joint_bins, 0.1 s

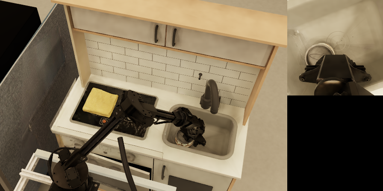R joints -45 46 -4 15 36 -39, 314 -287 -30, 20 -5 -98, -30 -95 -1, 29. Camera -333 -337 1066, 56 20 -80, 34 -94 0

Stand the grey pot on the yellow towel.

128 128 128 128 129 129 111
